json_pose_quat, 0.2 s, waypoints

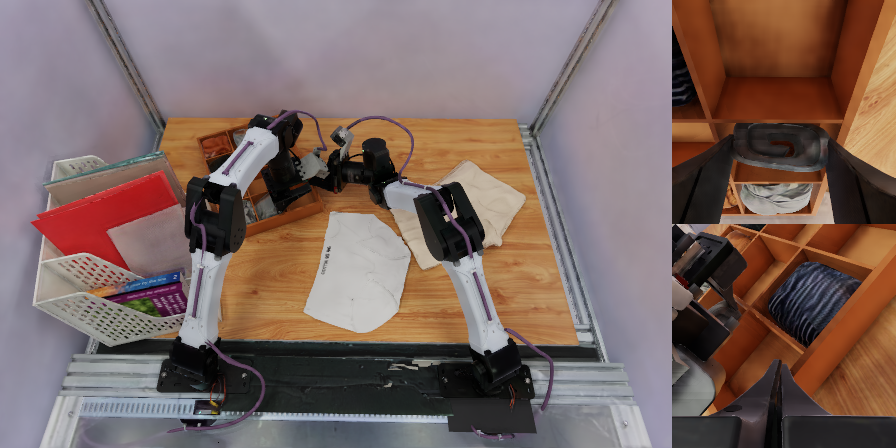R 492 88 66, 25 95 -17, 84 -30 -46, 0. L 435 179 57, 1 -8 -100, -92 -40 2, 60. Camera -173 6 958, 51 2 -86, 2 -100 -1
{"right": {"position": [0.492, 0.088, 0.066], "rotation": [0.504, -0.699, -0.307, -0.402], "gripper": 0.000}, "left": {"position": [0.435, 0.179, 0.057], "rotation": [0.032, 0.835, -0.549, 0.029], "gripper": 0.060}}

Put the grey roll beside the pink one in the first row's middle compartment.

{"right": {"position": [0.490, 0.087, 0.051], "rotation": [0.491, -0.715, -0.304, -0.395]}, "left": {"position": [0.434, 0.180, 0.058], "rotation": [0.030, 0.834, -0.551, 0.025], "gripper": 0.050}}
